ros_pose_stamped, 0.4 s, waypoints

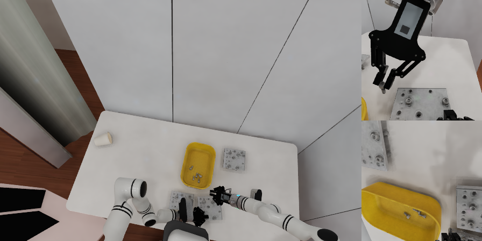R 320 -132 110, 31 59 -75, -93 3 -37, 10. L 213 -115 60, 14 -80 -59, -98 -18 0, 0. Camera 47 24 1359, 46 3 -89, 11 -99 2
right_pose: {position: {x: 0.3198, y: -0.1322, z: 0.1096}, orientation: {x: -0.692, y: 0.628, z: 0.089, w: 0.345}}
right_gripper: {position: 0.0095}
left_pose: {position: {x: 0.2133, y: -0.1148, z: 0.0598}, orientation: {x: 0.683, y: -0.572, z: 0.349, w: 0.291}}
left_gripper: {position: 0.0000}

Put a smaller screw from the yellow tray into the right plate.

right_pose: {position: {x: 0.2979, y: -0.1340, z: 0.0667}, orientation: {x: -0.600, y: 0.692, z: 0.139, w: 0.378}}
right_gripper: {position: 0.0000}
left_pose: {position: {x: 0.2097, y: -0.1098, z: 0.0510}, orientation: {x: 0.682, y: -0.572, z: 0.349, w: 0.291}}
